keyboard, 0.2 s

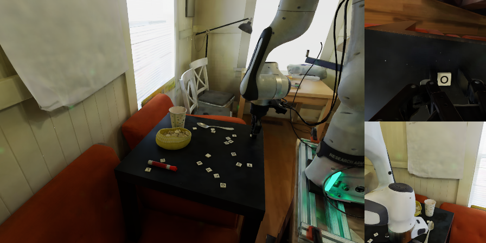R 355 507 826, 1 100 0, -20 0 -98, 34. Camera 520, 0 47 88, 100 -1 0

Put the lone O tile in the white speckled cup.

> x1
